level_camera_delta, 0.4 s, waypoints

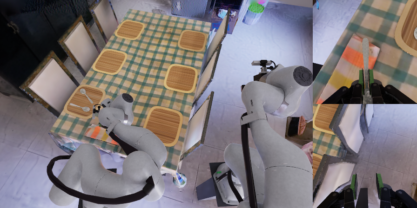R 455 745 530, -2 88 48, 100 0 5, 39. L -373 1064 485, -62 78 -10, -16 -1 99, 11. Camera 1134, -1 86 51, 100 1 0

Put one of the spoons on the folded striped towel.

R500500500500500500501 L477503475498493502489
